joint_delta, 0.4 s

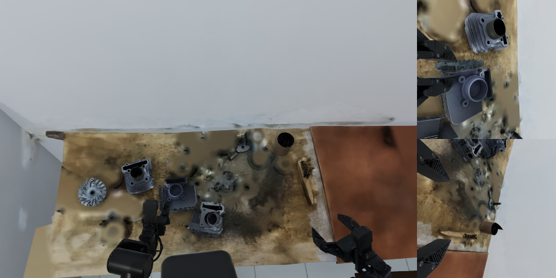R joints 33 -8 -58 -137 -5 39 74, 277 -439 238, 76 32 -57, 39 -92 1, 103. L joints 20 4 -9 -142 9 70 13, 383 155 95, 69 -6 -72, -8 -100 0, 27. Camera 67 -27 1327, 45 -2 -89, -4 -100 0

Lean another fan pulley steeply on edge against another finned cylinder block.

L520548510405541577542501
